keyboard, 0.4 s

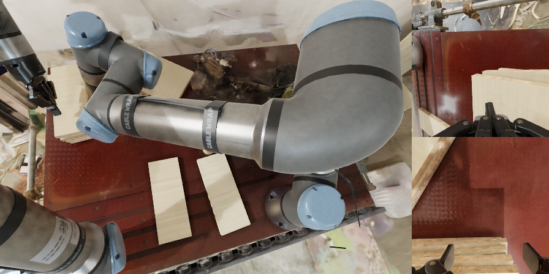R -264 619 318, -19 98 -5, 27 0 -96, 88. L -410 602 284, 22 81 -54, -22 58 79, 0. Camera 747, 10 93 34, 99 -11 0

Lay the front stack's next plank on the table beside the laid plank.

R> a17 r3 w16 L> a17 r3 w16 j1
